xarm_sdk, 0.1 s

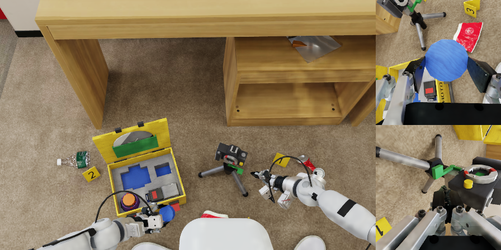R 473 -201 227, 49 56 -67, 35 58 74, 0. L 288 149 302, 39 -57 -72, -91 -11 -41, 60. Camera -8 50 1581, 47 1 -88, 0 -100 -1
right.set_servo_cartesian([472.8, -201.1, 226.6, 132.2, 5.0, 143.2])
right.set_gripper_position(0)
left.set_servo_cartesian([288.0, 149.0, 302.1, -150.6, -34.0, -100.7])
left.set_gripper_position(517)

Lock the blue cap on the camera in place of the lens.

right.set_servo_cartesian([472.9, -201.1, 226.7, 132.2, 5.0, 143.3])
left.set_servo_cartesian([302.1, 126.9, 297.8, -145.8, -34.0, -102.9])
left.set_gripper_position(328)
